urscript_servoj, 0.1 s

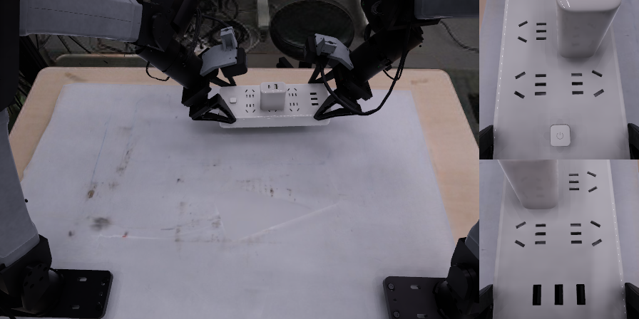R joints 11 116 80 -50 -39 -78, 358 -133 74, -6 63 -78, 100 4 -5, 87. L joints -24 115 77 -31 37 57, 353 38 70, 0 -67 -74, -100 -3 3, 88. Camera -87 -2 569, 52 3 -85, 3 -100 -2
servoj([0.1998, 2.0194, 1.4046, -0.8736, -0.6743, -1.3673]) # right
rq_move(28) # right
servoj([-0.4228, 2.0155, 1.3397, -0.5434, 0.6539, 0.9870]) # left
rq_move(28) # left

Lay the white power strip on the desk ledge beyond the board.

servoj([0.1822, 2.1420, 1.6149, -0.9208, -0.6834, -1.3636]) # right
rq_move(65) # right
servoj([-0.3675, 2.1732, 1.6170, -0.6859, 0.7116, 1.0749]) # left
rq_move(65) # left
